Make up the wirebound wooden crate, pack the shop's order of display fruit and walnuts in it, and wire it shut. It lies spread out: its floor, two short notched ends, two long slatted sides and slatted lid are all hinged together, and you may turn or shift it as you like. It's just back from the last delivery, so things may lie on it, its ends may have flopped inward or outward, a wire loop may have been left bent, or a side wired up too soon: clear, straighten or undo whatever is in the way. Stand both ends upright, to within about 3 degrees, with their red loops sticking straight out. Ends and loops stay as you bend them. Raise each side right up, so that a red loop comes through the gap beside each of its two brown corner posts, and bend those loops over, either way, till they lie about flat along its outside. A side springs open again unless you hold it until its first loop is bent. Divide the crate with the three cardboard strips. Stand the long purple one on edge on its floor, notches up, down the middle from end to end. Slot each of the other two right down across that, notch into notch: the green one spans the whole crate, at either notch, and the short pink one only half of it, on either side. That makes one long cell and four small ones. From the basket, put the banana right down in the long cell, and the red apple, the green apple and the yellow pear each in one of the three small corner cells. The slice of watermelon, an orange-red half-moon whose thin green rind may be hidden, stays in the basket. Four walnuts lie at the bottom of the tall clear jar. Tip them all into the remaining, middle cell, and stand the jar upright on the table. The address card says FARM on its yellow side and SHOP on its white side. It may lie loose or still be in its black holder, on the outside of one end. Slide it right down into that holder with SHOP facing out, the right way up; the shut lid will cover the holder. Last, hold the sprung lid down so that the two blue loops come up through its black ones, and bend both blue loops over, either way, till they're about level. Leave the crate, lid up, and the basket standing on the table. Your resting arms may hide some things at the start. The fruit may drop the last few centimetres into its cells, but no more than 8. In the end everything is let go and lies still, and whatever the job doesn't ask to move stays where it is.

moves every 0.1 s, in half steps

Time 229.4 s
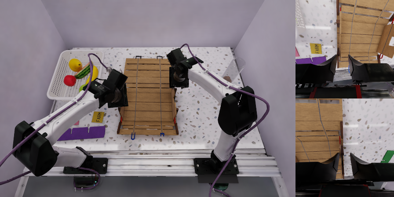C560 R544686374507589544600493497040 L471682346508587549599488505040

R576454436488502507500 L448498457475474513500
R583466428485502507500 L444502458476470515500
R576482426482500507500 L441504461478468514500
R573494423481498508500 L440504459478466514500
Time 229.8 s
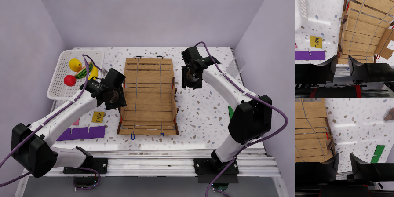C560 R559681368511590542599491493040 L468681344504590544597486519040

R551498433482496510500 L445502465480472514500
R550496435485496513500 L445504465480472517500
R550496435486496514500 L445504465480470517500
R562502427486496514500 L441504464480466517500
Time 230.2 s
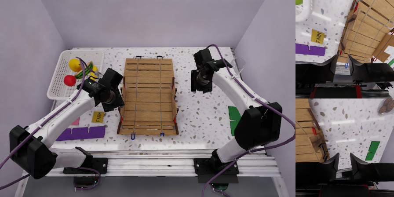C560 R570682362513592538599490492040 L466680342500591541593485533040

R547500437488496513500 L443504467481472518500
R545502439489496515540 L443504464481472518500
R543506440490494516540 L442506462481472518500
R555514432489496517536 L438508461480468517500
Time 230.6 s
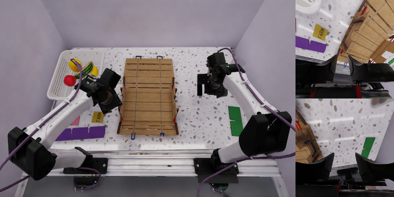C560 R582683356514593534599489491079 L463680340496592538587484546040

R542506444491496518509 L442508462481472518500
R536506449494494518506 L441510461481472518540
R536512449494492518500 L441514458479470518540
R548520439494496518500 L437516456477468519533
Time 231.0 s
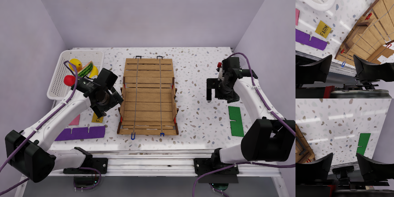C560 R593685349514594530599489489086 L460679339493593536579483559079

R534514450497496518500 L440518457477474519505
R531514459501494517500 L440522454476474521500
R530516464504492520500 L439524449476472521500
R543526458504494520500 L435526448476468521500
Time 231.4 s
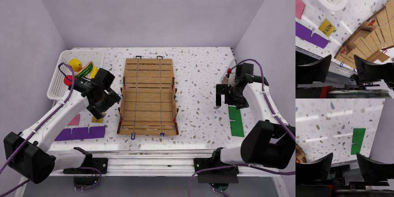C560 R603688343513595527599490487086 L458679338490594534570482569082

R531520466504494517500 L439526447475474523500
R527520470507492518500 L435528445474470522500
R526522472510490518500 L434532443472468523500
R534528469511492519500 L431534440472466523500
